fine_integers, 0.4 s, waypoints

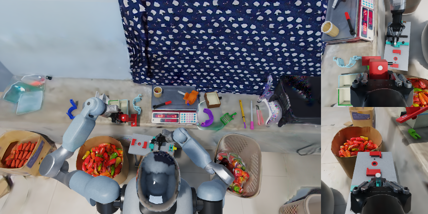R 439 82 -43, 8 69 -72, 99 -12 -1, 13. L 495 258 216, 26 -31 -92, -96 -2 -26, 46. Camera -88 -12 1334, 52 2 -85, 4 -100 0
43883,8240,-4293,-18895,-16694,-7573,1312,49547,25773,21615,21260,-21713,6372,4579

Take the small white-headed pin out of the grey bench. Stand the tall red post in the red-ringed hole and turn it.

43884,8240,-4292,-18890,-16689,-7571,0,47404,20473,19779,20034,-22565,3603,62
